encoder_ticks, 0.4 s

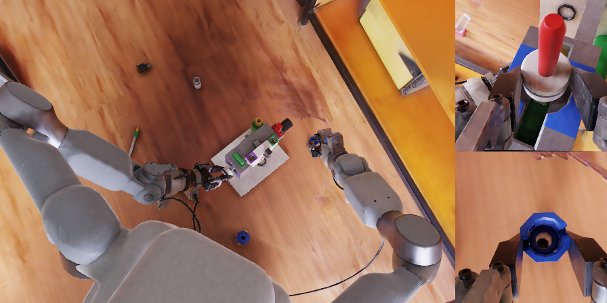R joints -1 63 -89 57 82 -9 -5, 565 -121 55, 37 36 -86, 69 -72 0, 34. L joints 5 -25 97 -122 98 19 26, 291 95 221, 52 -53 -67, 38 85 -37, 36. Camera 122 3 1427, 19 10 -98, 46 -89 0
2040,2760,1030,2696,2984,1943,1997,34,2110,1766,3149,657,3163,2270,2345,36

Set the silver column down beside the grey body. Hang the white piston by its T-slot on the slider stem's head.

2040,2760,1029,2696,2984,1943,1997,48,2110,1763,3150,657,3164,2268,2353,50
